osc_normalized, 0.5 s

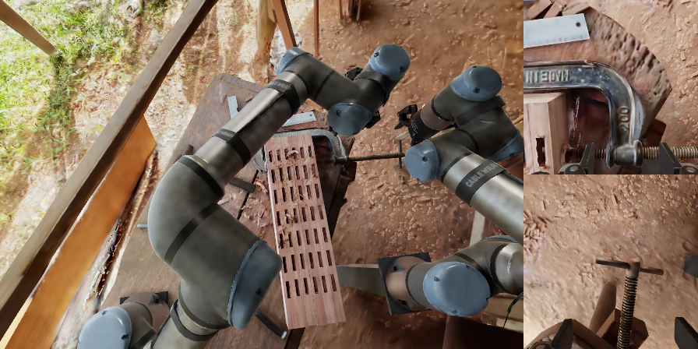R 410 -433 125, 4 0 -100, -100 -9 -4, 88. L 459 -261 140, 0 0 -100, -5 -100 0, 59. Camera 113 40 897, 30 -4 -95, -13 -99 0

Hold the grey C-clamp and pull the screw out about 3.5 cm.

[-0.014, -0.004, -0.041, 0.004, 0.018, -0.051, -1.00, 0.000, 0.000, 0.000, 0.000, 0.000, 0.000, -0.34]
